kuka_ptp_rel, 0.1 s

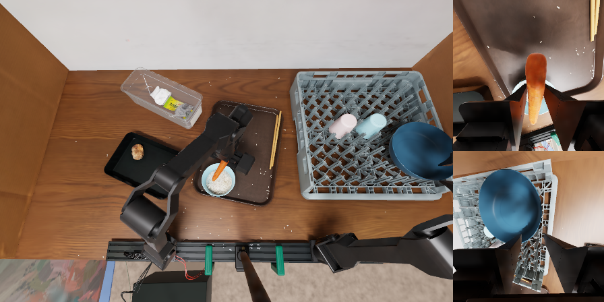R joints -61 100 96 -75 -13 30, 210 -548 214, 29 -6 -96, -96 -1 -29, 40. L joints -34 108 82 -65 0 -4, 287 57 103, 0 0 -100, -50 -87 0, 23. Camera 63 38 798, 35 2 -94, 0 -100 -2

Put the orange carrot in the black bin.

R: GRIP(40.2)
L: PTP_REL {A1 5.33, A2 -0.21, A3 -1.16, A4 0.94, A5 -0.01, A6 -0.98}
L: GRIP(16.0)
